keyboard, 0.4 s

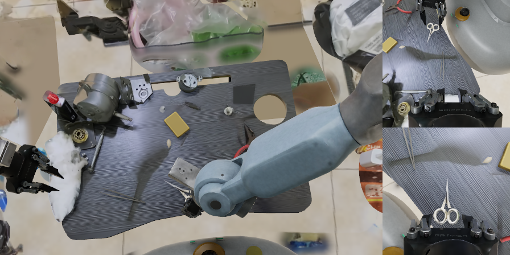R 6 1110 159, -15 98 9, 49 0 87, 59. L -273 965 165, 41 90 -11, -26 0 -97, 25. Camera 1126, 0 96 28, 100 0 0

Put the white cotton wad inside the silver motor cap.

R> a3 r27 w8 e4 x8
